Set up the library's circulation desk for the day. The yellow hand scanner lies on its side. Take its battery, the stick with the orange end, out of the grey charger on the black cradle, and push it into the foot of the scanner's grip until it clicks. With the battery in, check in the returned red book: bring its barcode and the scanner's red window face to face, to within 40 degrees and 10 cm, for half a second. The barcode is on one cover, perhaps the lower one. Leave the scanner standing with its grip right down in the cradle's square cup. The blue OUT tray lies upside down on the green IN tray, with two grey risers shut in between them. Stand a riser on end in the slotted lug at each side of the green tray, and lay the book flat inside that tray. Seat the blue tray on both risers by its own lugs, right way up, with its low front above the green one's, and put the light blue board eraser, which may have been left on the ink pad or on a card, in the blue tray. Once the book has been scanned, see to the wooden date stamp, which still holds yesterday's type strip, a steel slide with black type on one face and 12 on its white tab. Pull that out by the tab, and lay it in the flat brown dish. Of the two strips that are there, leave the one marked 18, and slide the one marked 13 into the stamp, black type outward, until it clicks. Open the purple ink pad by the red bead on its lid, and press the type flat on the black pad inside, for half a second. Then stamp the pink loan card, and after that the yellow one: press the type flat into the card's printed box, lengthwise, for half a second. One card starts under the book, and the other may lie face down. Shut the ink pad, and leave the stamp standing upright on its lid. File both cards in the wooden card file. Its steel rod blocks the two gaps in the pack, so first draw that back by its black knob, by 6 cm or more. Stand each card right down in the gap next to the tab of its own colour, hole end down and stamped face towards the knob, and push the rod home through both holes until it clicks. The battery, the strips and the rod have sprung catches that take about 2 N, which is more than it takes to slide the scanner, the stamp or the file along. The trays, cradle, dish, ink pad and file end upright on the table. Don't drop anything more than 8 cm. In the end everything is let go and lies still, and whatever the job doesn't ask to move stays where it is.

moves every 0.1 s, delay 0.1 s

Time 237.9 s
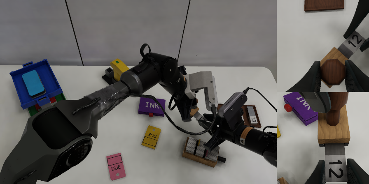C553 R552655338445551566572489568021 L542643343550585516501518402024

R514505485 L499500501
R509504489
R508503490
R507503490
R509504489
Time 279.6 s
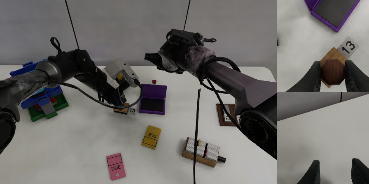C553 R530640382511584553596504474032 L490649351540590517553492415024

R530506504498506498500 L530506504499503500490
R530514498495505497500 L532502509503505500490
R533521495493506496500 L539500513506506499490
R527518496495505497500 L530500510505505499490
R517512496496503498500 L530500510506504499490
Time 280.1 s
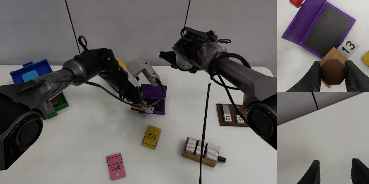C553 R543644384517585549594501466032 L504650354542589517548494412024

R506507496 L529499512508504498490
R502505497 L525499512508503498490
R501504497 L516507508505502499490
R500504497 L508515506503502500490
R501504497 L503518505
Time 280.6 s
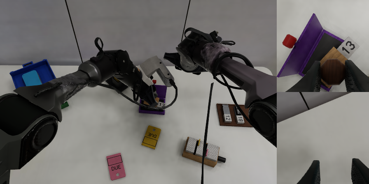C553 R546645383519586548593499464032 L513650356544587522544500410024

R500503498 L501518504
R500503498 L500516500499501500490
R500502499 L499515497498500501490
L498513496497500501490
L498513496497501501490
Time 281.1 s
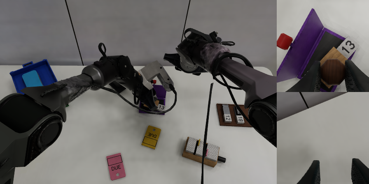C553 R546646383519586547593499464032 L513655357544587522543501410024

L497514495496501502490
L497517494496501502490
L497517493496501502490
L497517494496501502490
L497516494496501502490
L497516494496501502490
L497516494496501502490
L497516494496501502490
L497515494496501502490
L497515494496501502490
L497514495496500502490
L497513495497500502490
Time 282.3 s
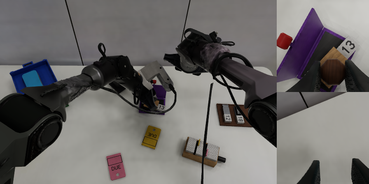C553 R546646383519586547593499464032 L513655357544587522543501410024

L497513495497501502490
L497514495497501502490
L497514494497501502490
L497514495497501502490
L497514494497501502490
L499506498499500501490
L502498503501499499490
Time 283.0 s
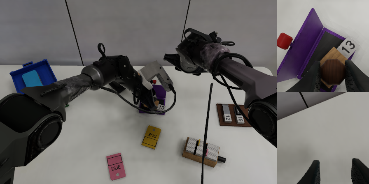C553 R546646383519586547593499464032 L513655357544587521543500410024

L500486501501498500490
L499475500501497501490
L490476491501490504490
L483476484501483506490
L477478478503478506490
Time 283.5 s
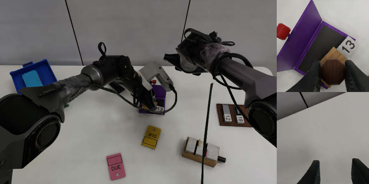C553 R546646383519586547593499464032 L511654354539590521548500412024

L475479477506476505490
L484479488507483502490
L485480488509485500490
L483480484510485499490
L483481482509484498490
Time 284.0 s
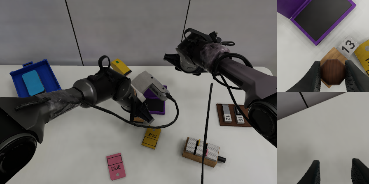C553 R546646383519586547593499464032 L502653342522593530569507428024

L484482479509486496490
L485483476509487494490
L485484473510488492490
L487487471509490491490
L489490470507492490490
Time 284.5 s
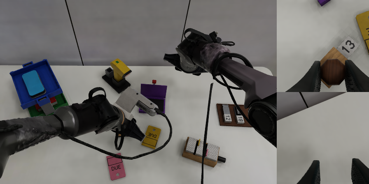C553 R546646383519586547593499464032 L492653329515591540582511444024

L491492470505494490490
L495491478505496491490
L497493482504497492490
L499493485503499493490
L500494486502499493490
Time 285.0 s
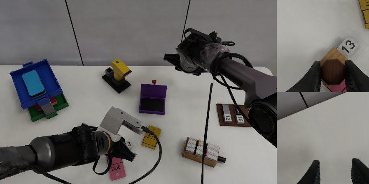C553 R546646383519586547593499464032 L486655316516588544587508451024

L502494489502500494490
L503493492502500494490
L504492494502501494490
L504492495502501494490
L505492496502501495490
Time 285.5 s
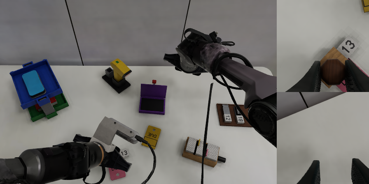C553 R546646383519586547593499464032 L483657311518589543588505453024

L505492496502501495490
L505491496502501495490
L506491498503501495490
L507491500503501496490
L507490502503501496490
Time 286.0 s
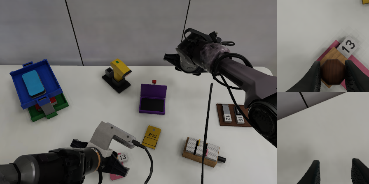C553 R546646383519586547593499464032 L482657308519589542589503454024

L508490503503501496490
L507490503502501496490
L507490503502501496490
L506491503502501497490
L504494503
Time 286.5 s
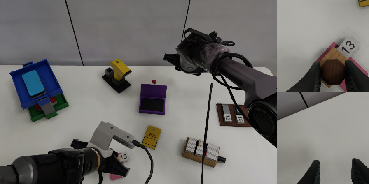C553 R546646383519586547593499464032 L483656308521588543588502453024

L503496502
L503497502
L502498502
L502498501
hold
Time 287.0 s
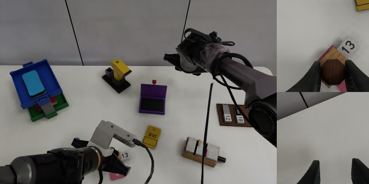C553 R546646383519586547593499464032 L484655308522587544588501453024

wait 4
L500505500
L501508501
L501509501
L500512499
L498513497
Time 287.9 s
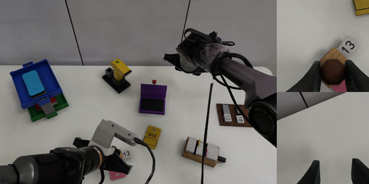C553 R546646383519586547593499464032 L485655309523586545589500454024

L495514496498500503490
L492514494497500504490
L492513494497500505490
L492511495497500504490
L493510495498500504490
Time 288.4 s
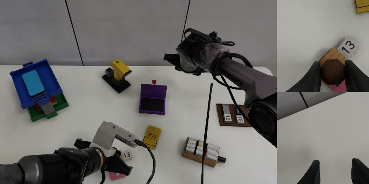C553 R546646383519586547593499464032 L485657309523586545589501453024

L493509496498500503490
L493508497498500503490
L493508497498500503490
L493508497499500503490
L494507497
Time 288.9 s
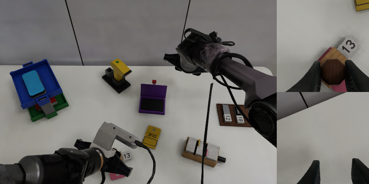C553 R546646383519586547593499464032 L485658309523587544588501453024

L494507497
L495507497
L495506497
L495506497
L495506497498501503490
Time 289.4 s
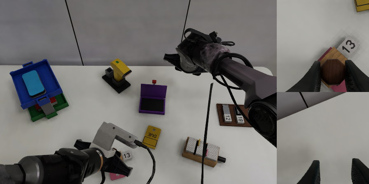C553 R546646383519586547593499464032 L485658309523587545589501453024

L495506497
L495506497
L496506497
L496506497
L496506497
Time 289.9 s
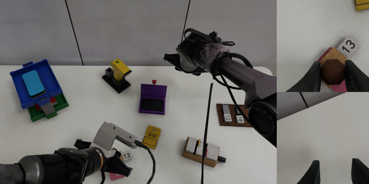C553 R546646383519586547593499464032 L485658309523587544588501452024

L499497499500500500490
L502487500500500499490
L510480507501504500490
L518473515501508500490
L529474522502514500490
L535479524501518500490
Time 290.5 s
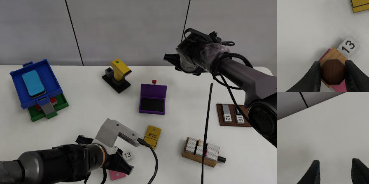C553 R546646383519586547593499464032 L487654310522588542585503448024

L537488523500521501490
L538493521500523500490
L537496519500523499490
L534497517501520497490
L529496516501517496490
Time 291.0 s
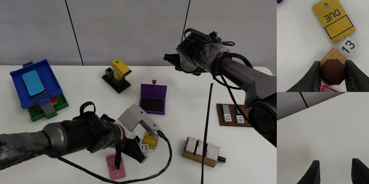C553 R546646383519586547593499464032 L499653318531590531566503425024

L520494512502510497490
L517494511502508497490
L515494511503507496490
L516495511503508496490
L515494510503507496490
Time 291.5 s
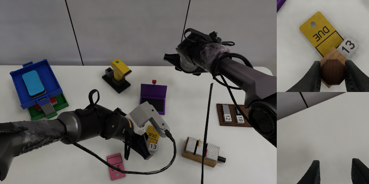C553 R546646383519586547593499464032 L505655320537589525554501416024

L514493511503505496490
L513493510502505496490
L513493510502505496490
L512493509502505497490
L509492508502503497490
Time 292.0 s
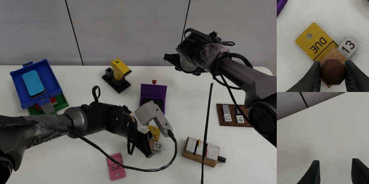C553 R546646383519586547593499464032 L509657322541588522547500412024

L507491507502501497490
L505491506502500497490
L505490506502500497490
L505490506502500498490
L505491506502500498490
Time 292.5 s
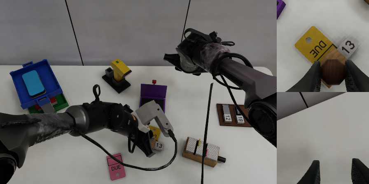C553 R546646383519586547593499464032 L510657323542588521545500411024

L504492505
L502494503
L501496502
L500497501
L500498501
